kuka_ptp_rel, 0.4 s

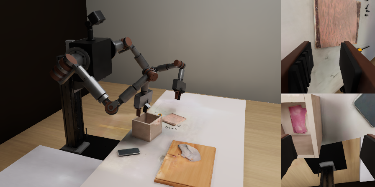R joints -45 79 66 -92 41 130 65, 409 -185 225, -12 4 -99, -26 -97 0, 68. L joints -115 -67 101 -89 -57 96 -8, 532 359 144, 0 -50 -86, -36 -81 47, 26. Camera 940 -1679 936, -32 88 -34, 94 34 0

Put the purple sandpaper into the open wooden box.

R: PTP_REL {A1 0.73, A2 -2.86, A3 -2.03, A4 -1.79, A5 2.55, A6 -0.69, A7 1.77}
R: GRIP(68.4)
L: GRIP(26.0)
